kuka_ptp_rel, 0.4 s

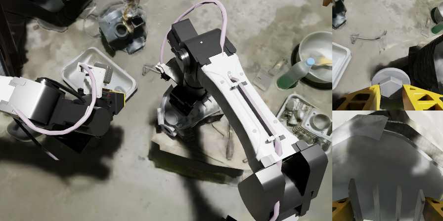R joints 55 129 118 -81 1 -25, 252 24 462, 0 -2 -100, 98 -18 0, 65. L joints -73 44 25 -47 -40 -82, 151 204 462, 71 -12 -69, 17 -93 33, 21. Camera 39 -24 1064, 23 14 -96, 52 -85 0

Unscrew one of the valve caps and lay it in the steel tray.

R: PTP_REL {A1 -0.04, A2 -0.38, A3 -0.75, A4 0.29, A5 -0.18, A6 -10.55}
R: GRIP(24.2)
L: PTP_REL {A1 29.63, A2 -16.02, A3 -5.53, A4 -1.72, A5 18.10, A6 28.75}
L: GRIP(0.0)
